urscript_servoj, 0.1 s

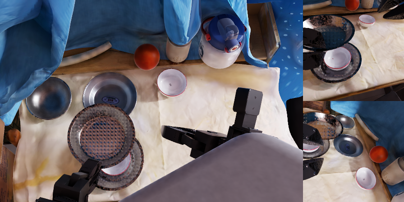R joints 16 -49 28 -141 -93 10 -46, 320 -63 150, 58 45 -68, -12 -78 -62, 26. L joints 16 62 -42 -146 -57 37 -40, 288 120 110, 51 -38 -78, -71 34 -62, 6. Camera 139 28 887, 33 -9 -94, -26 -97 0
servoj([0.2830, -0.8504, 0.4948, -2.4565, -1.6291, 0.1718, -0.7988]) # right
rq_move(183) # right
servoj([0.2850, 1.0857, -0.7325, -2.5397, -0.9932, 0.6390, -0.6966]) # left
rq_move(238) # left

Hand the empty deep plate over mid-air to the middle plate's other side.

rq_move(181) # right
servoj([0.2263, 1.0480, -0.7561, -2.5181, -0.9936, 0.5616, -0.7344]) # left
rq_move(255) # left
